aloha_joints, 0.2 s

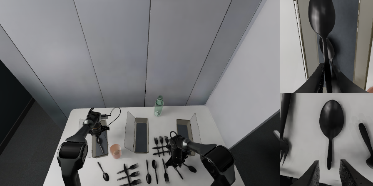R joints 28 102 -45 2 58 2, 168 -213 52, -31 -14 -94, 42 -91 0, 26. L joints -5 114 -80 7 62 -19, 375 303 97, -2 14 -99, 20 -97 -14, 7. Camera -62 36 976, 68 -4 -73, -5 -100 1
[-0.086, 1.996, -1.392, 0.119, 1.090, -0.323, 0.08, 0.486, 1.787, -0.787, 0.032, 1.009, 0.034, 0.28]

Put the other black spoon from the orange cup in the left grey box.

[-0.093, 2.032, -1.435, 0.172, 1.074, -0.434, 0.00, 0.490, 1.791, -0.783, 0.026, 0.996, 0.041, 0.29]
